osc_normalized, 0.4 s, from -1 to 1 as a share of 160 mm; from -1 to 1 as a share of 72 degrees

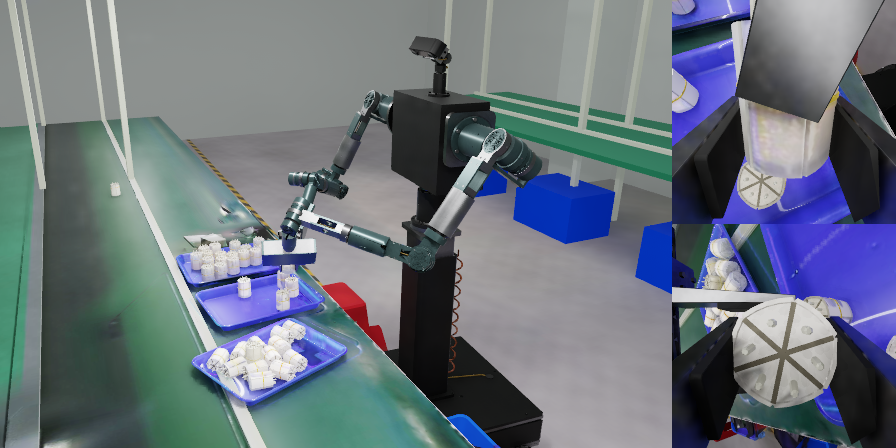R 493 20 150, 49 57 -66, -16 -69 -71, 36. L 501 45 134, -17 -69 -71, -97 23 0, 37. Camera 950 1675 884, -32 -88 -34, -94 35 0

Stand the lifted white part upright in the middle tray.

[0.000, -0.001, -0.003, 0.000, 0.000, 0.000, 0.28, -0.001, 0.002, 0.025, -0.001, 0.002, 0.000, -0.41]
